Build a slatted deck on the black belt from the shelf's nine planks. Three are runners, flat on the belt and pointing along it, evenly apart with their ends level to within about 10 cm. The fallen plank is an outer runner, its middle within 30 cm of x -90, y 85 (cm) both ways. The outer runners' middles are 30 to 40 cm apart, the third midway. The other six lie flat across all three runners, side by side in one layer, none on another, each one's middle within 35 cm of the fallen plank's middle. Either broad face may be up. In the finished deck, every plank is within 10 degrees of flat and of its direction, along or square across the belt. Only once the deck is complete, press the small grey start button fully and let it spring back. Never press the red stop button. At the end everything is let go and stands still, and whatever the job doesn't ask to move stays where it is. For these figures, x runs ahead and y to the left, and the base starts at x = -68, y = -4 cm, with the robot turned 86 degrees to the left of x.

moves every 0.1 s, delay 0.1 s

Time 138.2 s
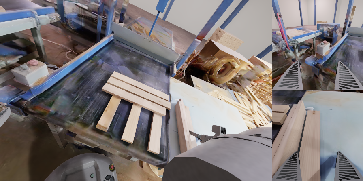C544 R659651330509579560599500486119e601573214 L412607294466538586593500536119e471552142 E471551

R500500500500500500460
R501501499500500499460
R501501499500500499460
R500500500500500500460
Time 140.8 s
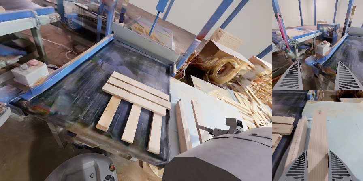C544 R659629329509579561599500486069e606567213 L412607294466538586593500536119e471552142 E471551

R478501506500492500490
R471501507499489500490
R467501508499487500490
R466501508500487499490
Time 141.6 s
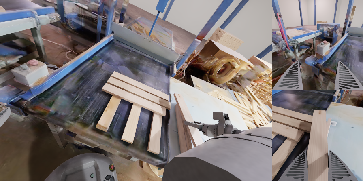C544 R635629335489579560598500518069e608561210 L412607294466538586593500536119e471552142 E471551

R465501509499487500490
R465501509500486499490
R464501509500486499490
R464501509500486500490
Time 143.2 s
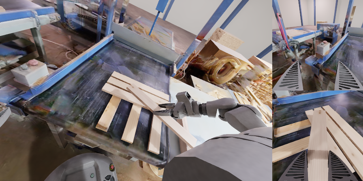C544 R576630348450579535558500582069e623555234 L412607294466538586593500536119e471552142 E471551

R464499512501487499490
R464499512500486500490
R464499512500486500490
R465498513501486500490
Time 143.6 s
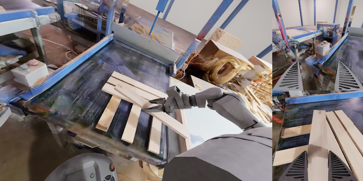C544 R562630351445580524541501591069e626555247 L412607294466538586593500536119e471552142 E471551

R464499512501486500490
R464501513501487500490
R471511511501489500490
R480520510502492500490
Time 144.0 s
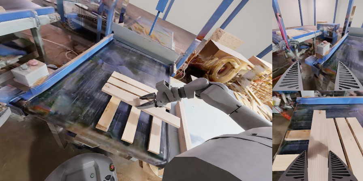C544 R548632353441580513524501597068e626554262 L412607294466538586593500536119e471552142 E471551

R490513509502497500490
R496512507
R499518504
R501517505
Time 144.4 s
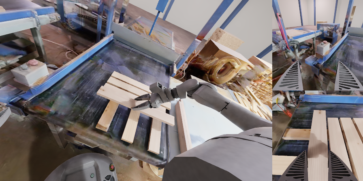C544 R544639354440580511519501598068e625554267 L412607294466538586593500536119e471552142 E471551

R500511506
R500509505e496510501
R500508504e496511500
R500505506
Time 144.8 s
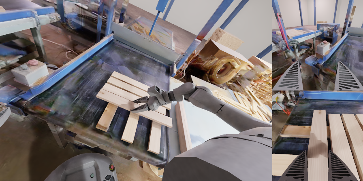C544 R544645354440580511518501598068e624556268 L412607294466538586593500536119e471552142 E471551

R501505505
R501506504
R501505504
R501505504e497509500
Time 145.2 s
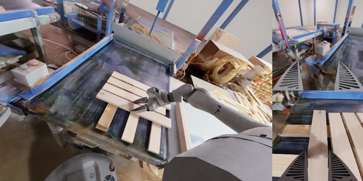C544 R543647354440579511519501598068e623558267 L412607294466538586593500536119e471552142 E471551

R501505505e496510500
R500502505
R501501504
R501501502
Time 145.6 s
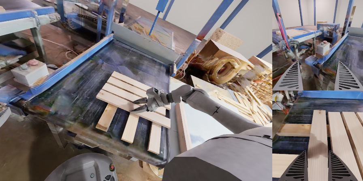C544 R543649355440579511519500598068e623560267 L412607294466538586593500536119e471552142 E471551

R501501502
R501501502
hold
hold
hold
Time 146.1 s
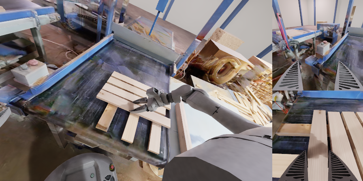C544 R544649356440579512519500598068e622560267 L412607294466538586593500536119e471552142 E471551

hold
R500500499500500500514
R500500498500500500507
R499490498500499500506
R500481498
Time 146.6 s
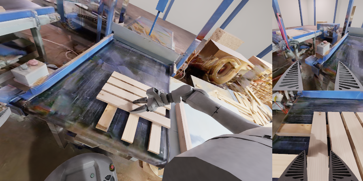C544 R543648356440579512519499598074e623560267 L412607294466538586593500536119e471552142 E471551

R504470495499501500500
R508462493499503500500
R518473487498508501500
R527486484498512502500
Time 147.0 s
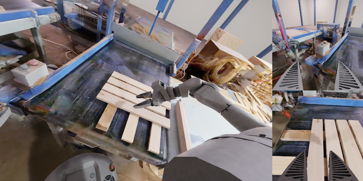C544 R546633357440579515522498598074e624559263 L412607294466538586593500536119e471552142 E471551

R533498483498514502500
R536504484499515502500
R537505486500516501500
R537504486500516501500
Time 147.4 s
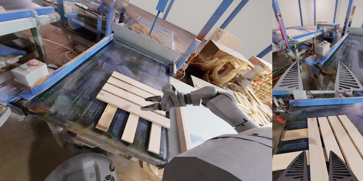C544 R558631352442577526540499592074e623560247 L412607294466538586593500536119e471552142 E471551

R537504486500515502500
R538503487500515502500
R537502488500515501500
R536502487501515501500
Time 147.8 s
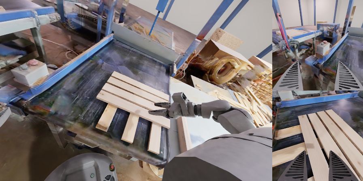C544 R573631349447575539559499581074e619561231 L412607294466538586593500536119e471552142 E471551

R536502486501516502500e481504465
R536501487501516502500e480504468
R537501488501515501500
R537502488501515501500
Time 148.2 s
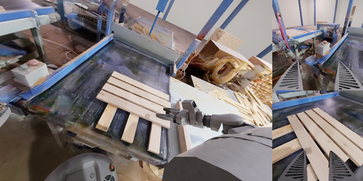C544 R588632345455573551574499567074e613562218 L412607294466538586593500536119e471552142 E471551

R537501488501516501500
R537500488501515501500
R537501487501515501500
R537502488501516501500
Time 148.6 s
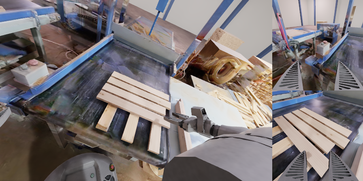C544 R602632341466571561587499550074e605563209 L412607294466538586593500536119e471552142 E471551

R537502488502516501500
R536500488502515501500
R537499490502515501500
R537500490502515501500
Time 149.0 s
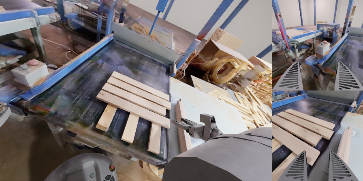C544 R617632337479569569595499530074e597564203 L412607294466538586593500536119e471552142 E471551

R537501489502516501500
R537501489502516500500
R535501489502515500500
R529500491502512501500
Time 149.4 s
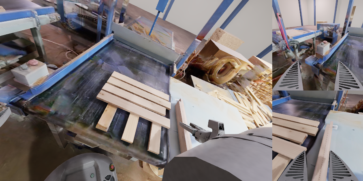C544 R632633333494567574600499509074e591567200 L412607294466538586593500536119e471552142 E471551

R522500493501509501500
R519500494501508500500
R517500495501507500500
R514500496501506500500
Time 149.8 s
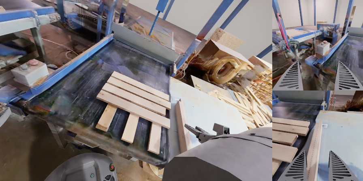C544 R641633330503566575600499496074e587569200 L412607294466538586593500536119e471552142 E471551

R512500496500505500500
R510499497500504500500
R507499498500503500500
R506499498501503500500
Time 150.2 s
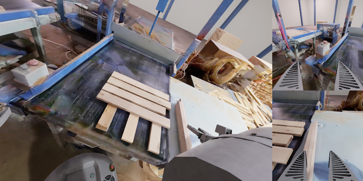C544 R645633329508566575600499490074e585571200 L412607294466538586593500536119e471552142 E471551

R506499498
R507498499501503500500e502496498
R508499499500503500500e502496498
R505501497
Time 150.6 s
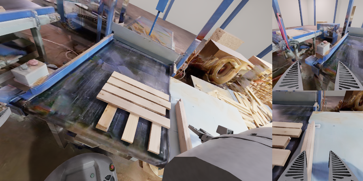C544 R647633329511564576599500486074e585571200 L412607294466538586593500536119e471552142 E471551

R502500498
R502500498
R502500498
R502499498
R502499498
hold
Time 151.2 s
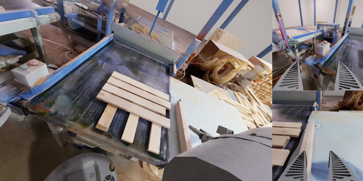C544 R648633328511565575599500486074e585570200 L412607294466538586593500536119e471552142 E471551

hold
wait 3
R497505501
R495509501
R495511496
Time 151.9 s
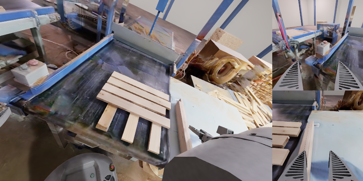C544 R648634328511565575599499486074e585570199 L412607294466538586593500536119e471552142 E471551

R498510491
R502507491
R506503494
R511503495
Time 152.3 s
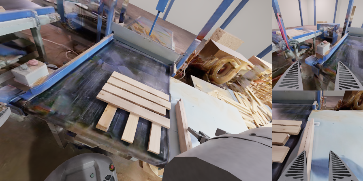C544 R648636326511564576599500486074e583570198 L412607294466538586593500536119e471552142 E471551

R515504494e510494500
R516505494e511494500
R516505494
R514506494
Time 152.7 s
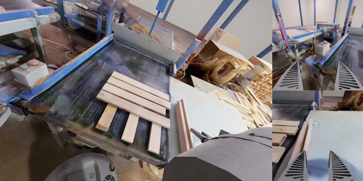C544 R653636325511564576599499486074e586569199 L412607294466538586593500536119e471552142 E471551

R512505495
R508504497
R509497499
R511491499
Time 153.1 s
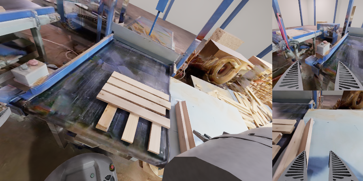C544 R658637324512565575599499485074e589568200 L412607294466538586593500536119e471552142 E471551

R507494500
hold
hold
R498500500
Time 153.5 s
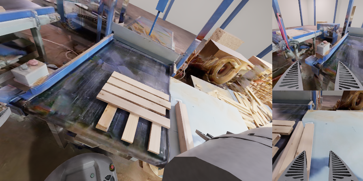C544 R661635324512565575599499485074e591568201 L412607294466538586593500536119e471552142 E471551

R498500500
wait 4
R499502501
R498504502
R497505503
R497506504
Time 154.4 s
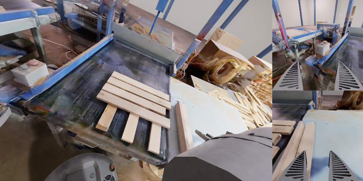C544 R660635324511565575599500486074e591568201 L412607294466538586593500536119e471552142 E471551

R497506505
R497505506
R498505506
R497505506
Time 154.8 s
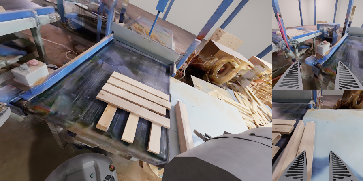C544 R659637325511565575599500486074e590569201 L412607294466538586593500536119e471552142 E471551

R497505505
R497505505
R497505506
R498505506
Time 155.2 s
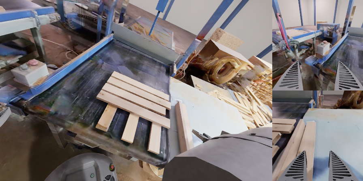C544 R658639326511565575599500486074e590570202 L412607294466538586593500536119e471552142 E471551

R498505506
R498505506
R497505506501501499500
R497505506
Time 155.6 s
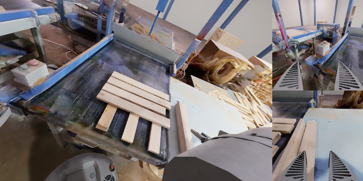C544 R657641327511565575599500485074e590571203 L412607294466538586593500536119e471552142 E471551

R497504506
R497504506
R497505506
R497505505
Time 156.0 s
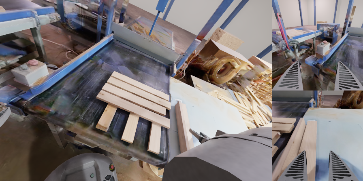C544 R656643328512565575599499485074e589572203 L412607294466538586593500536119e471552142 E471551

R498505505
R498505505
R497505506
R497505506
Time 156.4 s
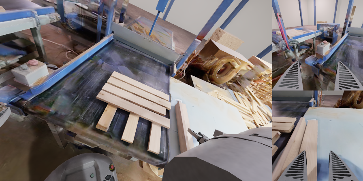C544 R655645329512565575599499485074e588573204 L412607294466538586593500536119e471552142 E471551

R498503505
R500503504
R500505503
R500506503
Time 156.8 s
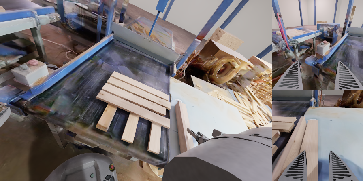C544 R655646330512565575599499485074e588574204 L412607294466538586593500536119e471552142 E471551

R500506503
R499506503
R499505503
R499507502
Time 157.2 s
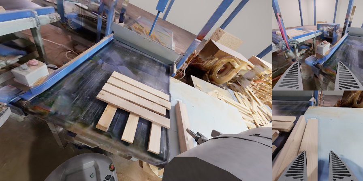C544 R655647330512564575599499485074e588575205 L412607294466538586593500536119e471552142 E471551

R500500500
R500500500
R499503501
hold
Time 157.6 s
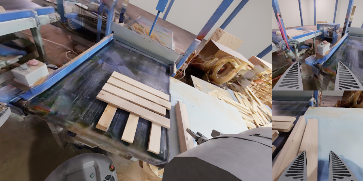C544 R655647330512564575599499485074e588575205 L412607294466538586593500536119e471552142 E471551

R500502501
R500504501
R505504499
R510503498
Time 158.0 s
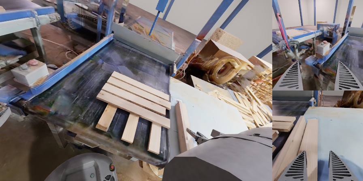C544 R655647331512564576599499485074e588575205 L412607294466538586593500536119e471552142 E471551

R513503496
R513503496
R511503497
R507503498
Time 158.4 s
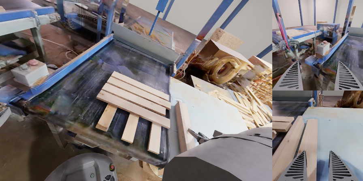C544 R659648330512564576599500485075e590575206 L412607294466538586593500536119e471552142 E471551

R506503497
R507503497
R508503497
R508503497
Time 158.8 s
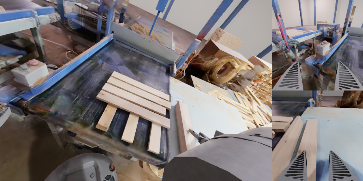C544 R661648330512564576599500485075e591575207 L412607294466538586593500536119e471552142 E471551

R507503497
R505503497
R503503498
R503503498
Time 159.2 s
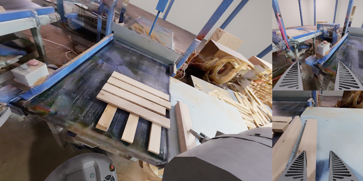C544 R662648330512564576599499485075e592575208 L412607294466538586593500536119e471552142 E471551

R503503498
R502503498
R502503498
R502503498
R502503498
R501493500498501500540
R499483502497501500540
R491487511491500501527
R488498516486500502509
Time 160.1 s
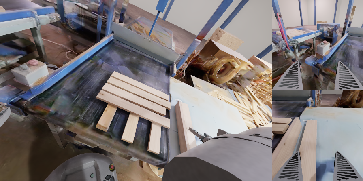C544 R662644331512567573599500484113e594573208 L412607294466538586593500536119e471552142 E471551

R488500516488499502500
R493504512493499501500
R496509509496499500500
R497511506
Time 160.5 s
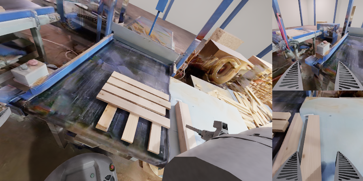C544 R658646335511577562599499484118e603572214 L412607294466538586593500536119e471552142 E471551

R498509505498500500500
R499507504
R499504504
R500504502
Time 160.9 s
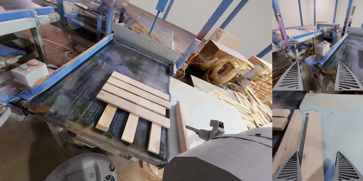C544 R657649336510579560599499484118e604573217 L412607294466538586593500536119e471552142 E471551

R501505501
R501506502
R501506502
R500504502
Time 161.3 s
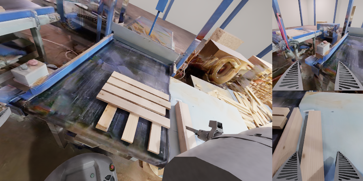C544 R657651336510579560599499484118e603573217 L412607294466538586593500536119e471552142 E471551

R500501502
R500500502
R500500502
R500500502
hold
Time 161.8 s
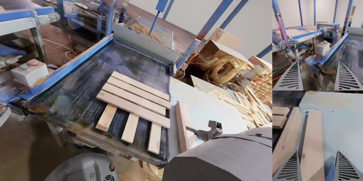C544 R657652336510579560599499484118e603574217 L412607294466538586593500536119e471552142 E471551

hold
hold
hold
R500500500500500500460
R500500500500500500460
